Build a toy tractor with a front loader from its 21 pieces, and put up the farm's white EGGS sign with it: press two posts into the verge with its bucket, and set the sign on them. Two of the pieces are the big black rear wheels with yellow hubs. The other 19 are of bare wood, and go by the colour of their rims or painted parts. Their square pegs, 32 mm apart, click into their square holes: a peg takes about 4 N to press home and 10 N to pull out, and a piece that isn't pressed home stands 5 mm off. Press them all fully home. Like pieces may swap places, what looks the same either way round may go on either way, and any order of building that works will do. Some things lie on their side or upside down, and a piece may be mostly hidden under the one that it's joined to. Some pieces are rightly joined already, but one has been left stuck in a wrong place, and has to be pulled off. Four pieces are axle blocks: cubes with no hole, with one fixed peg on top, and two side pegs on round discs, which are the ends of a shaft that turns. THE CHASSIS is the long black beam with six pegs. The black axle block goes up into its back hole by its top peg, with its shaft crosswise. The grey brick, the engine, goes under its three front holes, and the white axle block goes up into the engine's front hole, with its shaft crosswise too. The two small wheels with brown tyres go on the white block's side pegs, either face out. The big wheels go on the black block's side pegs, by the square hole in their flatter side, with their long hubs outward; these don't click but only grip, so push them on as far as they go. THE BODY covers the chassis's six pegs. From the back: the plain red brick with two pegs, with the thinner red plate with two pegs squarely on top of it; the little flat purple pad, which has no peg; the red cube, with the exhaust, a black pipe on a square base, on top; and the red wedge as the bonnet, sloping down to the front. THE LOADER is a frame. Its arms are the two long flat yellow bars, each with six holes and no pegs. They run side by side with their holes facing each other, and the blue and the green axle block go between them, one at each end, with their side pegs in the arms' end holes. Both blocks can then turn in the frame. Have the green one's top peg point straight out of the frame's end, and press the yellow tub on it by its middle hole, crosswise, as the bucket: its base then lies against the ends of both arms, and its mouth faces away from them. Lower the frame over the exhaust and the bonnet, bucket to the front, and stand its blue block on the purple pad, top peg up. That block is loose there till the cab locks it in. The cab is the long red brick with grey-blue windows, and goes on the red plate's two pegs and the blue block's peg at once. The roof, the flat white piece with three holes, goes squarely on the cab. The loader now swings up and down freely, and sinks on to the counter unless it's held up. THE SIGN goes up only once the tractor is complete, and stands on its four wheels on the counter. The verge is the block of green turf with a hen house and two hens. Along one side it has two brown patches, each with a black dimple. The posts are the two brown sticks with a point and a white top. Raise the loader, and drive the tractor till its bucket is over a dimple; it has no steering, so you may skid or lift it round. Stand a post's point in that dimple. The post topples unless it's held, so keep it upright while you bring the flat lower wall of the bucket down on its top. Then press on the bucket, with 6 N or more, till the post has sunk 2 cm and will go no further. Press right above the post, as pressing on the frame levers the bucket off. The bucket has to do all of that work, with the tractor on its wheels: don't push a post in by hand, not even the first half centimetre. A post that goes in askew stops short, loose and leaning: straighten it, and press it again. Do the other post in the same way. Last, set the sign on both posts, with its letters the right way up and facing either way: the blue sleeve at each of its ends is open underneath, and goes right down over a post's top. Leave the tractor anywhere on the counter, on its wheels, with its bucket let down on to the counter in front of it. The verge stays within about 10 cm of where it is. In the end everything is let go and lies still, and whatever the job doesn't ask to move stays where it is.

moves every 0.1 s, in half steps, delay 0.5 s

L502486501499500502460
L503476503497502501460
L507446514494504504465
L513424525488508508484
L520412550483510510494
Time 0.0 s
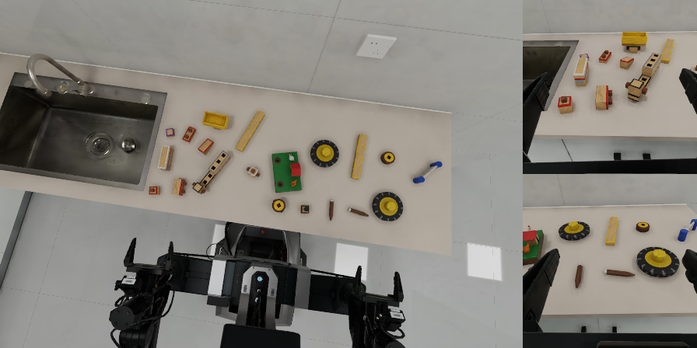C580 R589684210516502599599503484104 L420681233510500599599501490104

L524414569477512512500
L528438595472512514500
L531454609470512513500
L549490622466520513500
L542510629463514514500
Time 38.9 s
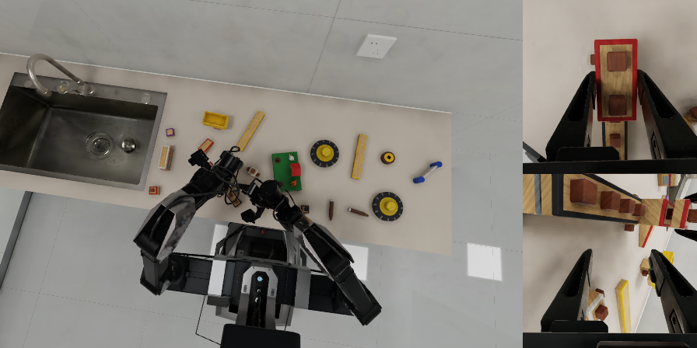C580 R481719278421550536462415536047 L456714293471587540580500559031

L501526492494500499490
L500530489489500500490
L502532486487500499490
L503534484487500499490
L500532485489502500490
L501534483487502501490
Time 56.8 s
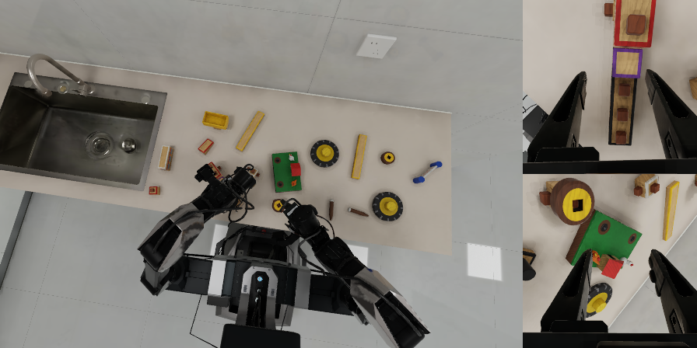C580 R523701260462576552449436557047 L460707279468589532572501569046

L365512495493456486500
L366526496496456485500
L371534496497456486500
L380552496497458488500
L388566497497460488500
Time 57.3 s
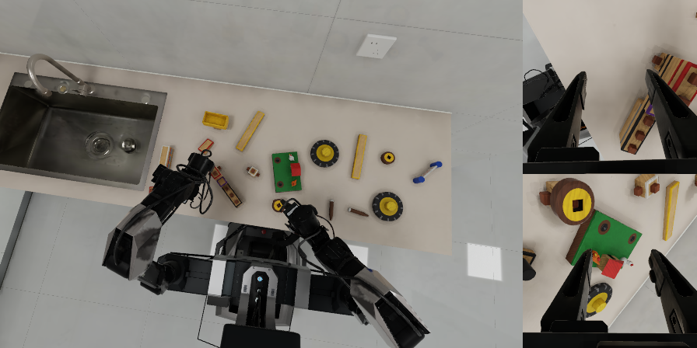C580 R523701260462576552449436557047 L432700277469594515543500590046

L417578496496466489500
L440580493498472490500
L472560494497484492500
L487542494497490497500
L496520498
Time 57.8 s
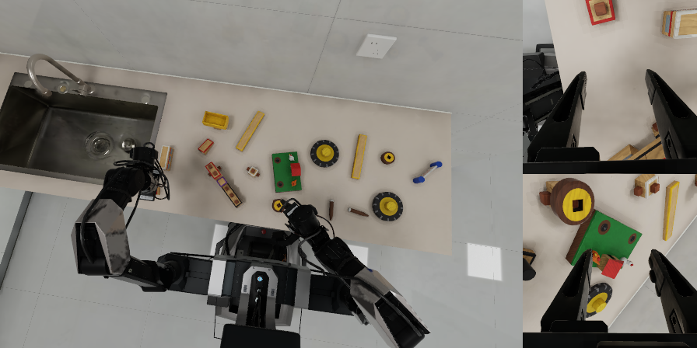C580 R523701260462576552449436557047 L402709278478597504510498599046

L499508497
hold
hold
hold
L500520500499500497509
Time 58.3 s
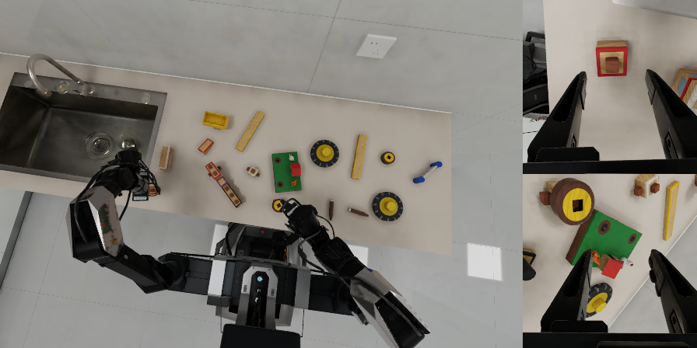C580 R523701260462576552449436557047 L394721277482598500497499600046

L500540500499500497509
L498558495496500498505
L497564492
L496552494
L496538494
L497518497
L499508497
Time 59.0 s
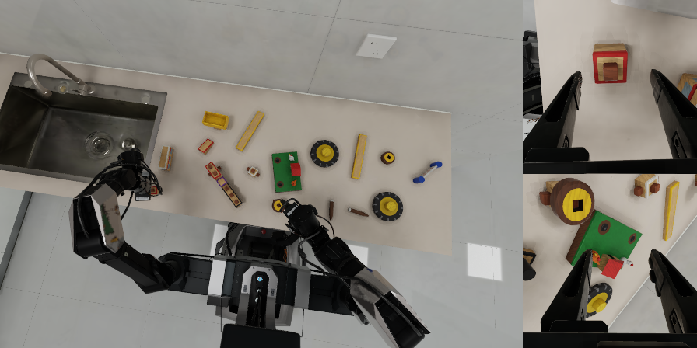C580 R523701260462576552449436557047 L394727278482598500496499600055

hold
hold
L500500500500500500460
L498500499500500500460
L500500500500500500460
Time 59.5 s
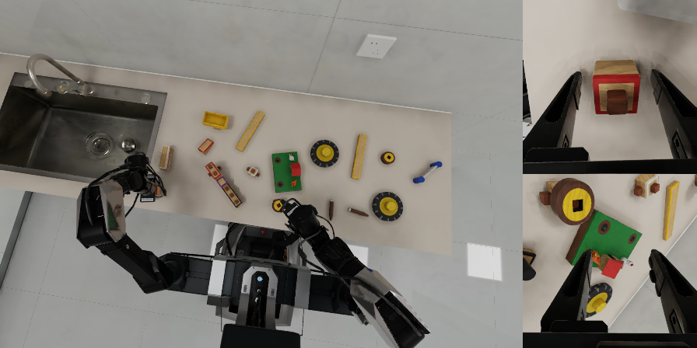C580 R523701260462576552449436557047 L393735277483598499496500600055

L500500500500500500470
L500500500500500500470
L500500500500500500470
hold
hold
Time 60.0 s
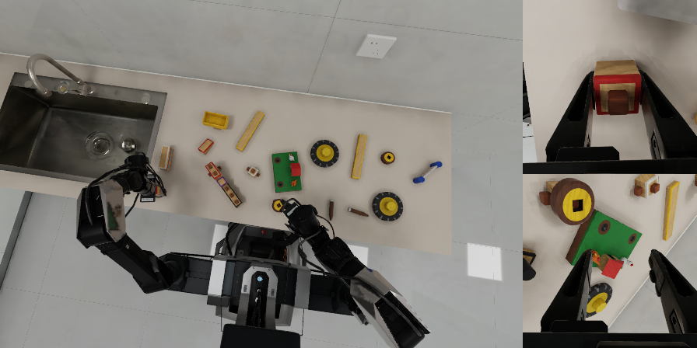C580 R523701260462576552449436557047 L393735277483598499496500600031

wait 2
L500486500
L500474500
L504440500500504500490
L508408506503510499490
L539392510504522500490
L567390512504532500490
L598406510504540502490
L612422509506540501490
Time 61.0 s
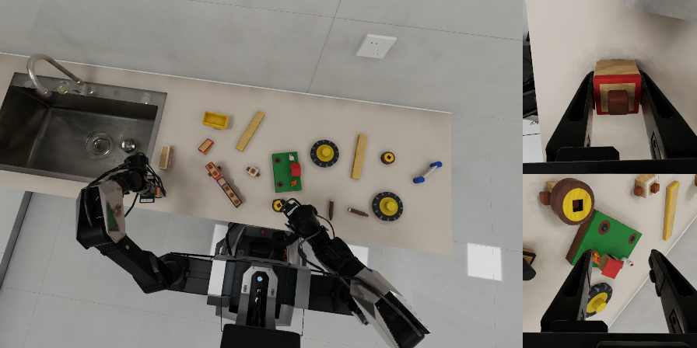C580 R523701260462576552449436557047 L394731275483599496497503600031

L624440506504542500490
L629450504502542501490
L632466503502542501490
L634476504502542501490
L634494502502542501490
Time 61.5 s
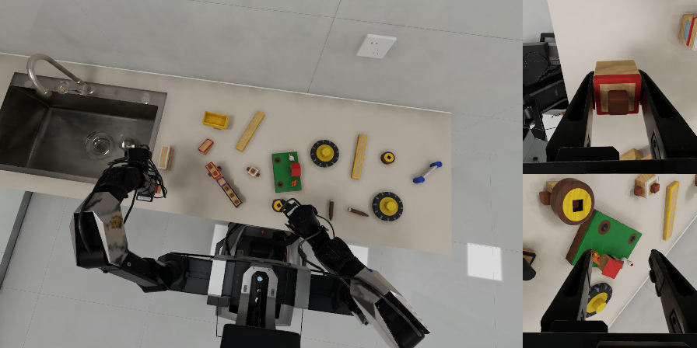C580 R523701260462576552449436557047 L410709276484599502522502597031

L636504503502542501490
L629526500501544503490
L624542500501544503490
L592560499500536500490
L564570499500530500490
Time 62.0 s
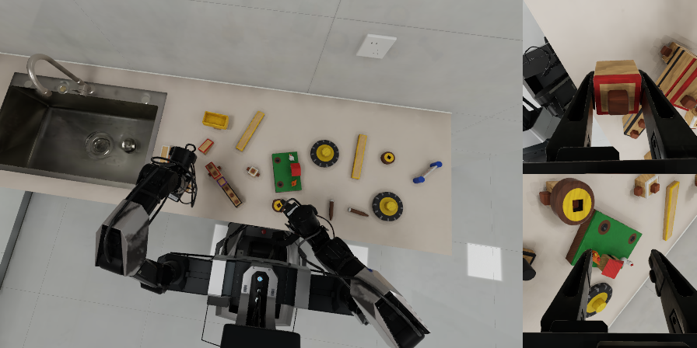C580 R523701260462576552449436557047 L441701277486599509554500584031

L528556497499518502490
L511540496499510502490
L503520497
L503506499
hold
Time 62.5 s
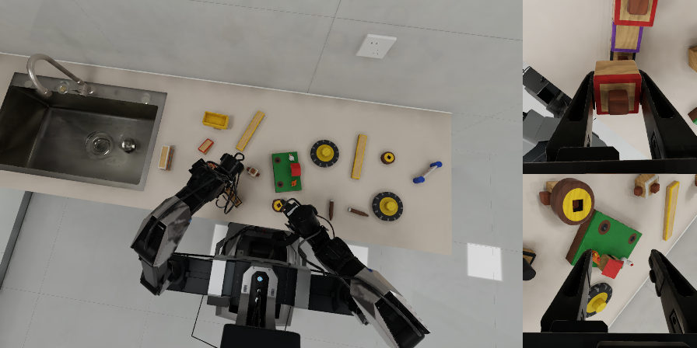C580 R523701260462576552449436557047 L467712278490598514578499562031

hold
hold
hold
hold
hold
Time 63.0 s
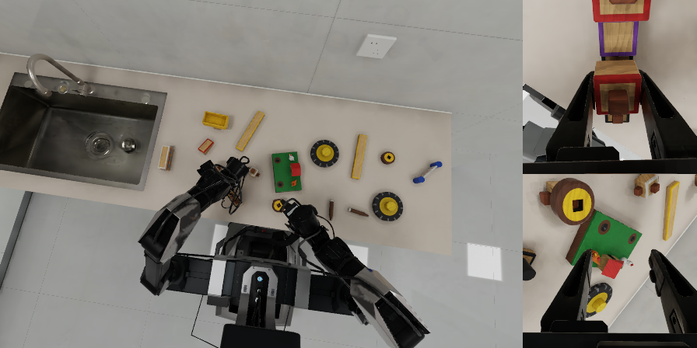C580 R523701260462576552449436557047 L468717277489599514581501559031

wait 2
L502502501
L505506502
L504512502
L501518503
L499512502
L497506501
L497502501
hold
L496502500
L496500500
hold
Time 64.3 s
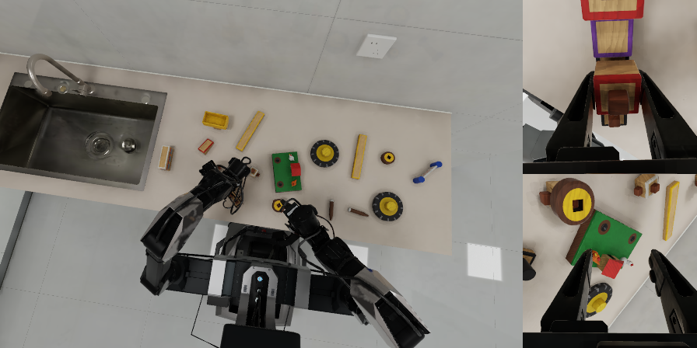C580 R523701260462576552449436557047 L469719278490598514581500558031

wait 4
L497500501
L497504501
L497506501
L500508500
L500508500
L498510499
L498512499
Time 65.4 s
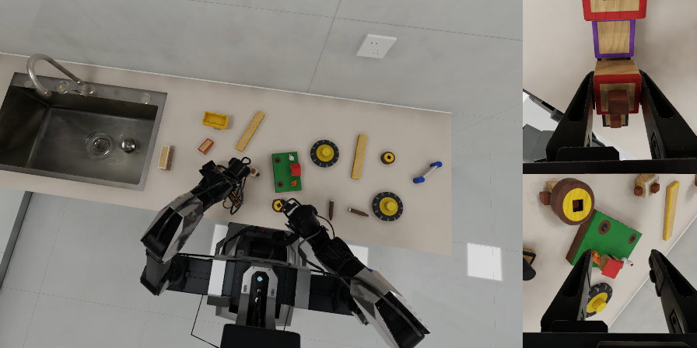C580 R523701260462576552449436557047 L468720278490598514581500558031

L500508500
L500504500
hold
hold
L501510498
